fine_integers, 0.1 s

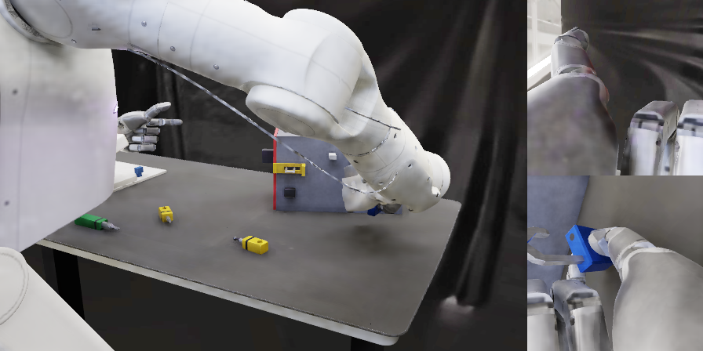R 502 -440 50, 89 -4 -45, -9 -99 -8, 13, tips -40 -90 192, -38 -108 192, -23 -77 97, -3 -80 91, 15 -86 82. L 527 81 175, 46 -87 16, 78 31 -55, 97, tips -57 47 199, -60 162 196, -20 77 100, 0 78 93, 19 82 85. Camera -416 -695 397, 84 46 -29, 48 -87 0
50191,-43958,5023,-26561,1825,-16317,1265,-3975,-8960,19224,-3792,-10803,19229,-2295,-7731,9750,-276,-7966,9094,1492,-8650,8155,52705,8080,17501,3875,15093,-13642,9699,-5725,4660,19882,-5997,16167,19603,-2029,7661,9984,8,7842,9340,1927,8244,8509

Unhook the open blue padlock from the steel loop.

51325,-48551,3748,-26799,3530,-17120,0,-3971,-8965,19218,-3791,-10805,19230,-2295,-7730,9751,-276,-7966,9094,1491,-8651,8154,52705,8080,17501,3875,15093,-13642,9700,-5724,4660,19883,-5998,16170,19602,-2029,7661,9984,8,7842,9340,1927,8244,8509
